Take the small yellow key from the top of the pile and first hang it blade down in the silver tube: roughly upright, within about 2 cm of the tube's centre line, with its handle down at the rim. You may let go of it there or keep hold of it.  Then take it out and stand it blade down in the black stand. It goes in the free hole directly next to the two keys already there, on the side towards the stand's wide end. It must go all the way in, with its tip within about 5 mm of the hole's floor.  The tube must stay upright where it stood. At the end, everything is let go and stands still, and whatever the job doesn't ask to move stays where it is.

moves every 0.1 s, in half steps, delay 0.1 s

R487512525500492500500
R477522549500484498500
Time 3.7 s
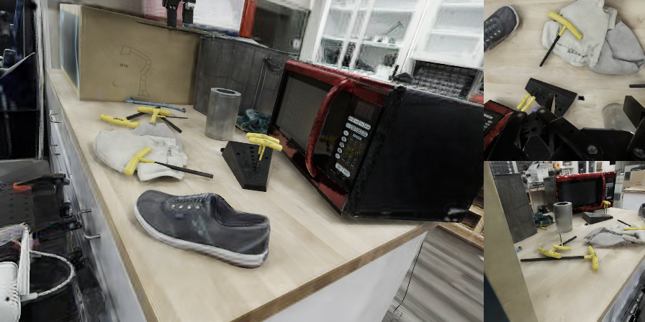C522 R461500429509599490445514583088e364427358

R464536572498476498500
R458546582498470498500
R456552581498466498500
R460556576498462498490
R462558570498460498490
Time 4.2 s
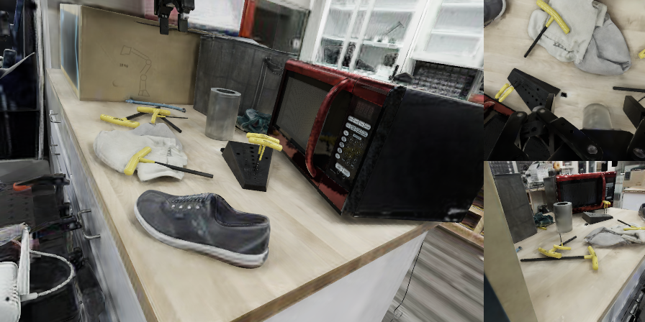C522 R455506443512599490435515574087e366427361

R465554562498462496493
R465554560498460496491
R467556560498458494491
R473550552496460494492
R473554552496460494491
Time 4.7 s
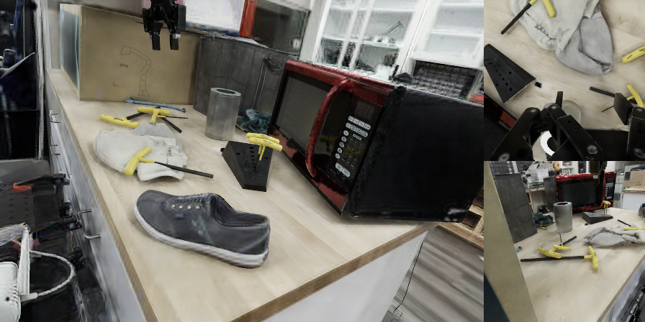C522 R447516457515599493418516555069e369427365

R471558554496458494491
R477552547496462494494
R475556549496460494491
R473558552496458494490
R476552545498462494493
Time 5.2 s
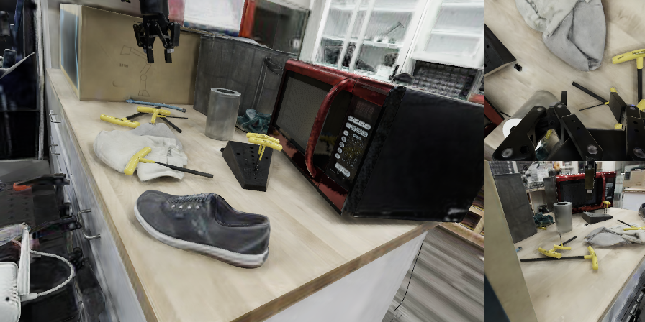C522 R442525467518598495409519537054e372427370

R475558547498460494490
R475562549498458494490
R477562547496460494490
R475568549496462496488
R475572551496462496489
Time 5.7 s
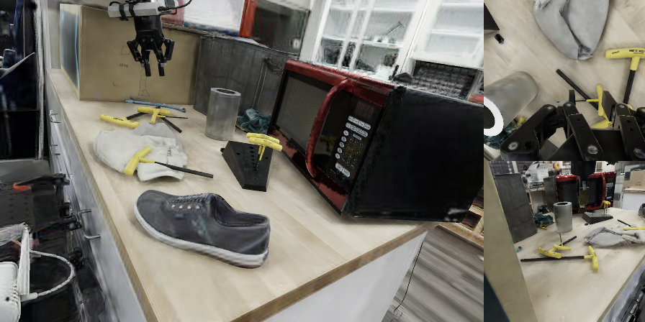C522 R437535477521598499403521515039e376428376

R477574555498462496492
R479580555498464496500
R483578551498468496500
R487572547498474496500
R490560541498478496500
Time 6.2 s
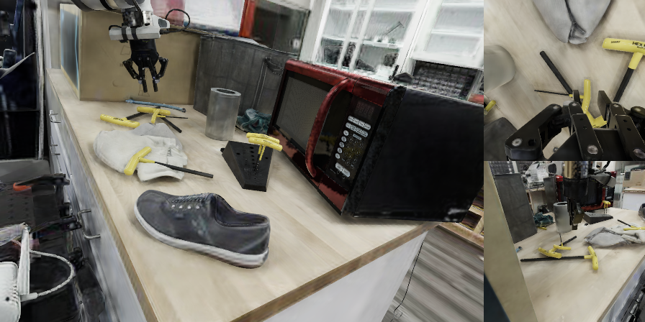C522 R432549486523597502403523495029e383431384

R498550534498486498500
R502540528500492498500
R505532522
R507526518
R507520514
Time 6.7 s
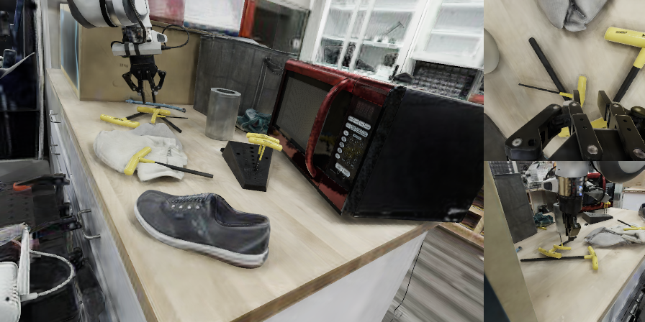C522 R431559490522597503403522487029e388434391

R507518514
R507516512
R507518512
R507516510
R507510510
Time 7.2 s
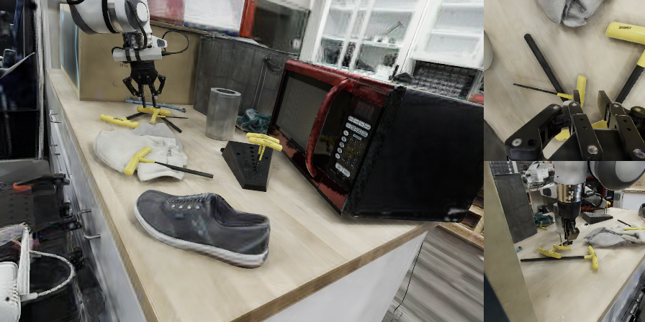C522 R431563491522597503403522487029e390435393

R508504508
R508500508
R508498506
R506498504
R504498504
